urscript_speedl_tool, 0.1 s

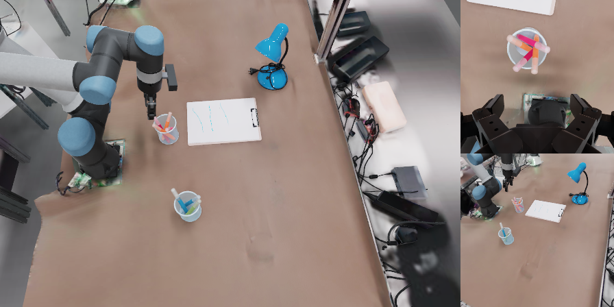R -276 845 603, -23 97 -8, 23 -3 -97, 84. Camera 1081, 0 89 45, 100 0 0

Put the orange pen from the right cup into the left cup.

speedl(in_tool([0.002, -0.006, 0.002, 0.00, 0.00, 0.00]), a=5)
rq_move(1)
